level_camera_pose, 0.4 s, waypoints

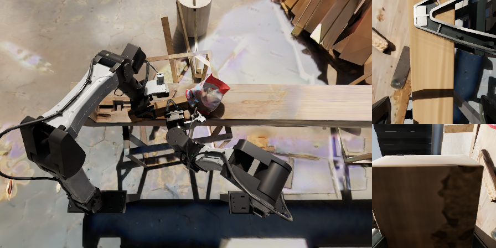R -46 690 302, -24 18 95, 6 98 -17, 57. L -117 666 291, 36 93 -11, 23 -20 -95, 79. Camera 812, 1 95 32, 100 -1 0
R489673325476518595506598483057 L471666323536593489523480405079

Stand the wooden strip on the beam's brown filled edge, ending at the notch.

R489673325476518595506598483017 L471667322536593491525482405078
